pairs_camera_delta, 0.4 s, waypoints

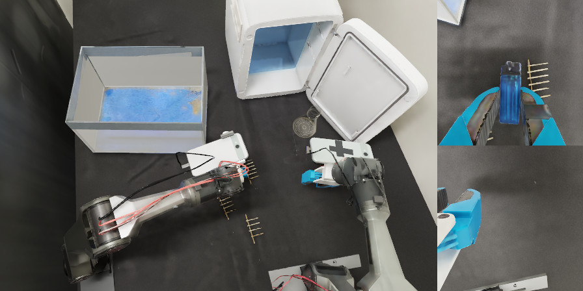R 282 108 911, 4 14 99, 99 15 -6, 29. L 50 87 946, 7 5 100, 96 -28 -5, 24. Camera 968, 1 -36 -93

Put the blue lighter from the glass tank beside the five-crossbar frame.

R: position x=+0 y=+0 z=+0 rotation rx=-0.1 ry=+0.0 rz=+0.0 grip=+1 | L: position x=-6 y=-8 z=+15 rotation rx=-0.1 ry=-1.6 rz=-0.3 grip=-14
